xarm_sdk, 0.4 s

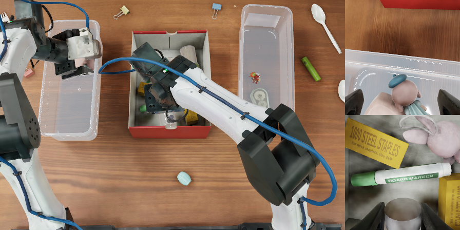R 326 23 71, 17 7 -98, 12 -99 -5, 33. L 461 230 57, 23 -53 -82, -97 -13 -18, 71. Camera 26 10 906, 31 0 -95, -1 -100 0
right.set_servo_cartesian([326.3, 23.5, 71.3, -177.0, -10.1, 6.3])
right.set_gripper_position(291)
left.set_servo_cartesian([460.7, 230.0, 56.5, -167.5, -32.9, -89.0])
left.set_gripper_position(635)

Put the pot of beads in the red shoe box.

right.set_servo_cartesian([319.5, 18.1, 41.8, -178.8, -7.3, 6.2])
right.set_gripper_position(0)
left.set_servo_cartesian([461.6, 230.4, 29.3, -166.4, -32.9, -89.3])
left.set_gripper_position(642)
